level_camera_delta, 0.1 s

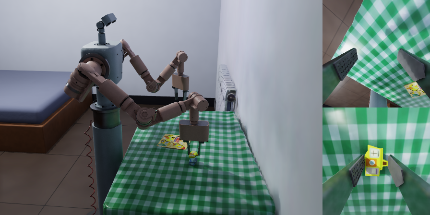R 173 809 1525, 5 99 15, 98 -2 -19, 46. L 138 743 2200, 2 100 2, 60 0 -80, 82. Camera 869, 0 34 94, 100 0 0

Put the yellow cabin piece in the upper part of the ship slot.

R496507531499502501496 L500500500500500500499
